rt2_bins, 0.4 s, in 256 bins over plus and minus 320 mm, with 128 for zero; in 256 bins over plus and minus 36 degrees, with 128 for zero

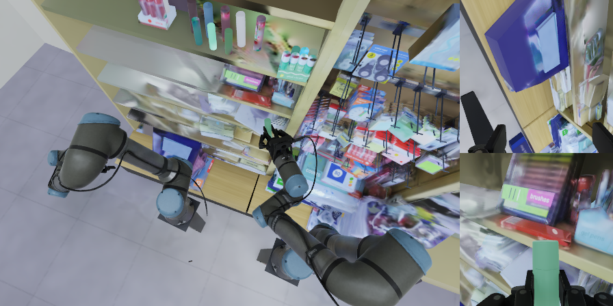R 441 25 941, 75 59 -30, 63 -78 5, 27. L 100 740 586, 48 -42 -77, 81 -12 57, 88. Camera -68 -25 1875, 34 15 -93, 41 -91 0

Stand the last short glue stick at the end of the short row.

0 129 144 163 144 113 111 255 128 128 128 128 128 128 0
